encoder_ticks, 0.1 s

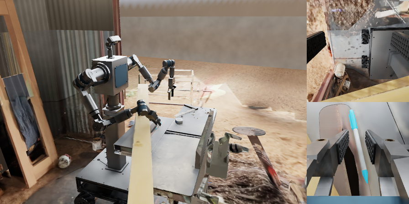R joints 127 -79 -107 -84 57 92 -51, 433 -38 25, 13 67 -73, 98 -20 0, 27. L joints -124 -79 110 -115 -32 141 -36, 411 405 98, -2 1 -100, -2 -100 -1, 93. Camera 992 -1672 847, -32 88 -34, 94 34 0
3494,1144,830,1087,2699,3099,1471,27,643,1144,3298,739,1687,3656,1639,93

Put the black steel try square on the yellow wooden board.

3512,1143,838,1065,2704,3128,1497,28,628,1176,3297,771,1679,3599,1710,93
